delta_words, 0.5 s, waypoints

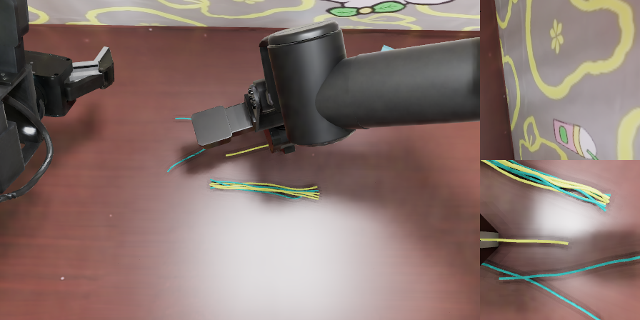R 66 827 268, 0 100 0, -28 0 96, 2. L -215 624 330, 13 58 80, 99 0 -16, 107. Camera 842, 1 96 27, 100 -1 0

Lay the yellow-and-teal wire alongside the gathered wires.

R left 18 up 40 near 41 cw 17 close 2
